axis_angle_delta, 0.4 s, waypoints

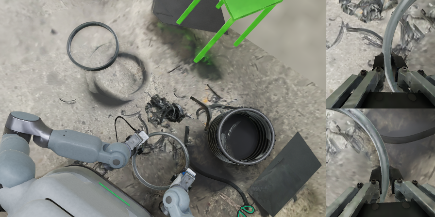R 257 -204 94, 26 0 -97, -1 -100 -1, 13. L 284 45 95, 33 -7 -94, -21 -98 0, 12. Camera 292 -72 1563, 12 8 -99, 57 -82 0

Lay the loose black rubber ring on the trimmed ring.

right position: 0.2 -0.1 0.3; rotation: -0.36 -0.87 -0.33 0.2; gripper: 5.1
left position: 0.2 -0.1 0.2; rotation: -0.38 -0.84 0.38 0.5; gripper: 0.0
